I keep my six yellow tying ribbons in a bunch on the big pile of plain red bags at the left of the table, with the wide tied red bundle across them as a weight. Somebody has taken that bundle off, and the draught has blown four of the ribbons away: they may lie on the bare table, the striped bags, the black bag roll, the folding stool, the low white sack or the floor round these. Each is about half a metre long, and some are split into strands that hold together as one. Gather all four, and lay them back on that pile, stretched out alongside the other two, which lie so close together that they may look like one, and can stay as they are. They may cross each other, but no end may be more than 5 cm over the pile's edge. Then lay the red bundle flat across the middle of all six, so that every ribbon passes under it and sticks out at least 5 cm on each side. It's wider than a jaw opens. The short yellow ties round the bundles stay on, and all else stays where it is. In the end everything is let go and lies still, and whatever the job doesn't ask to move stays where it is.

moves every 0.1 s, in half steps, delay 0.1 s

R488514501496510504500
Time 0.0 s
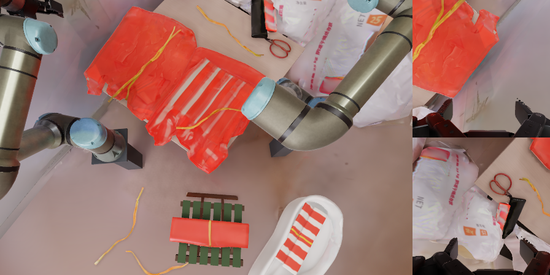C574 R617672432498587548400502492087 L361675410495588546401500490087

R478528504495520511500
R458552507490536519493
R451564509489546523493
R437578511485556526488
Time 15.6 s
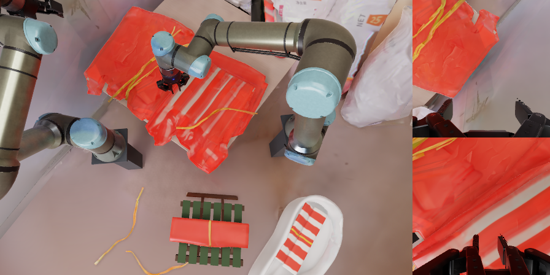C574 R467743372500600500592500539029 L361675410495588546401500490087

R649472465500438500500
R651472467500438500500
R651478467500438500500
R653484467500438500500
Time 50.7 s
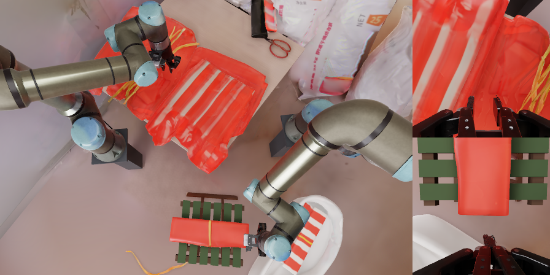C574 R553785218500600500507500600001 L455734389500600500402500521029

L483512343500478500500
L483516343502478500500
L481518343502480500500
L479520343500480500500
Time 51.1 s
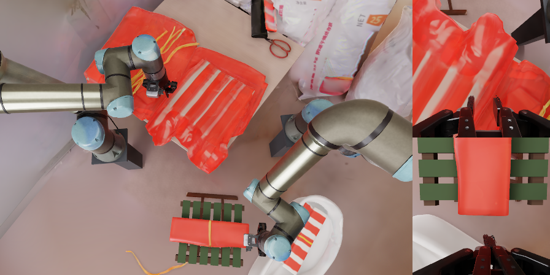C574 R553785218500600500507500600001 L452736360500600500400500508029

L477520346500480500500
L477524346500480500500
L477526346500480500500
L475532346500480498500
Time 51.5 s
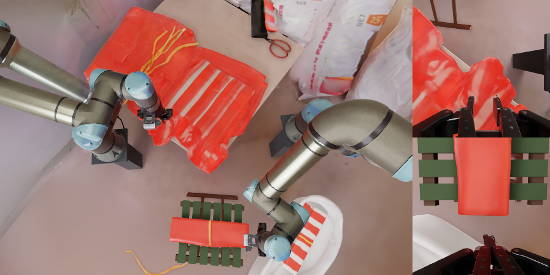C574 R553785218500600500507500600001 L448740332500600501400500495029

L471534346500478500500
L469538348500480500500
L469538350500480500500
L465546351500480500500
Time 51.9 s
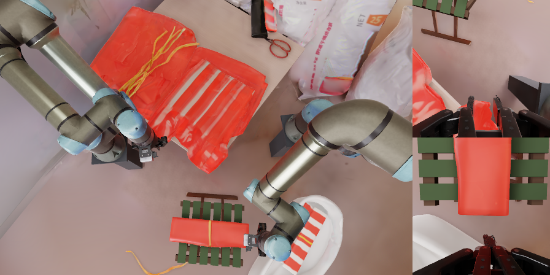C574 R553785218500600500507500600001 L443746304500600500402500482029

L464550353500478500500
L460556358500478500500
L458558358500480500500
L454566362502480500500
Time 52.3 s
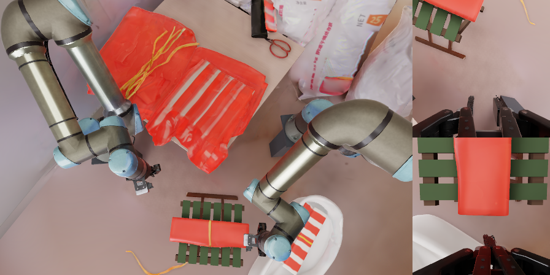C574 R553785218500600500507500600001 L436755277500600500405500469029

L455570366502480500500
L452578373500480500500
L452580375500480500500
L448588379500480500500
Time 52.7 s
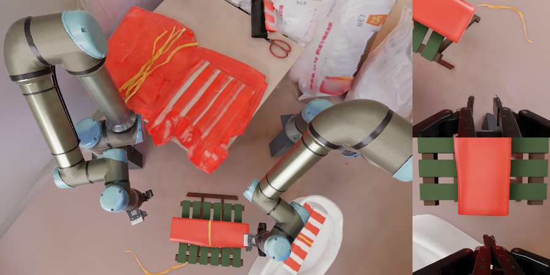C574 R553785218500600500507500600001 L428768253500600501409500458029

L449592381500480500500
L447600389500480500500
L446604393500478500500
L445610400500478500500
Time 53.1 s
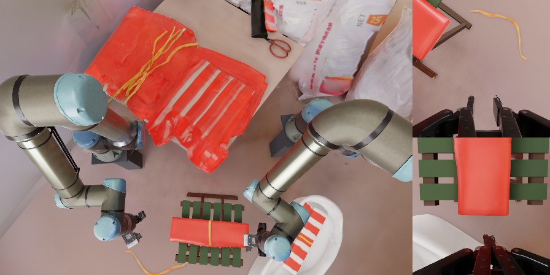C574 R553785218500600500507500600001 L419785232500600501416500446029

L443614404500480500500
L444620412500480500500
L444622416500480500500
L445626422500478500500
